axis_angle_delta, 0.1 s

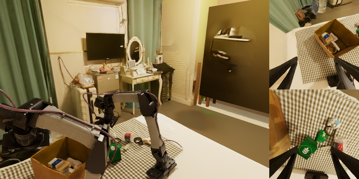R 364 -113 172, 17 2 -98, 26 -97 2, 82. L 230 340 361, 65 -6 -76, -25 -96 -13, 89. Camera -439 409 772, 68 -66 -32, -69 -72 0

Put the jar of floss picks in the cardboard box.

right position: -0.6 -3.4 -1.1; rotation: 0.14 0.69 0.71 3.5; gripper: 8.2
left position: 0.0 0.0 0.0; rotation: -0.69 -0.55 -0.47 0.1; gripper: 9.0
